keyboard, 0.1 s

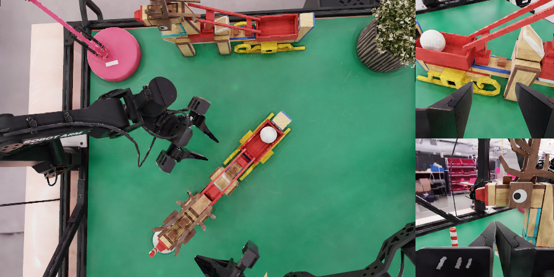R -104 652 -218, -82 -1 57, 57 1 83, 0. L -95 718 13, 74 50 -44, -51 0 -86, 43. Camera 822, -13 99 5, 99 13 0

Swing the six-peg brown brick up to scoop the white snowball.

L> d5 r11 w14 q2
